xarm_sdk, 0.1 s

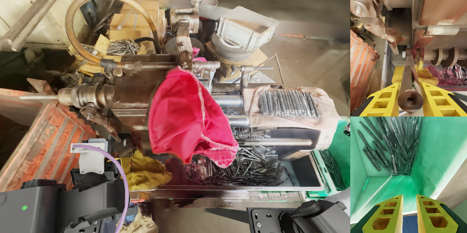R 236 -782 -154, -19 -25 -95, 20 -96 21, 15. L 149 190 81, 70 1 -72, 2 -100 1, 25. Camera 48 1 539, 48 1 -88, 1 -100 -1
right.set_servo_cartesian([236.4, -782.4, -153.7, 167.4, 13.5, 8.6])
right.set_gripper_position(139)
left.set_servo_cartesian([148.6, 190.5, 81.1, 179.4, -44.0, 1.6])
left.set_gripper_position(228)

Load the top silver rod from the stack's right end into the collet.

right.set_servo_cartesian([236.2, -783.4, -64.2, 166.5, 14.5, 8.3])
right.set_gripper_position(128)
left.set_servo_cartesian([148.6, 190.6, 81.1, 179.3, -44.1, 1.6])
left.set_gripper_position(0)
